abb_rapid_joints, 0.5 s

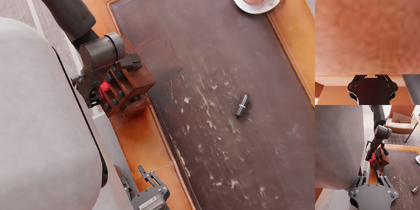R joints -3 83 -53 -134 26 -9 29, 105 -41 371, -10 90 -42, 99 11 0, 31. L joints -25 60 89 -113 -132 22 62, 55 211 129, -37 -4 -93, 9 -100 0, 20. Camera 141 -73 1124, 9 19 -98, 91 -42 0
T_ROB_R: MoveAbsJ [-2.7,83.0,-53.1,-134.3,25.5,-8.8,28.9], vmax, fine, tool0;
T_ROB_R: g_MoveTo 30.5;
T_ROB_L: MoveAbsJ [-24.6,59.9,88.8,-113.3,-132.1,22.4,61.5], vmax, fine, tool0;
T_ROB_L: g_MoveTo 20.0;

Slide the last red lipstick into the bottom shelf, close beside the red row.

T_ROB_R: g_MoveTo 31.0;
T_ROB_L: MoveAbsJ [-26.3,56.5,88.0,-106.2,-132.7,26.1,59.7], vmax, fine, tool0;
T_ROB_L: g_MoveTo 0.0;
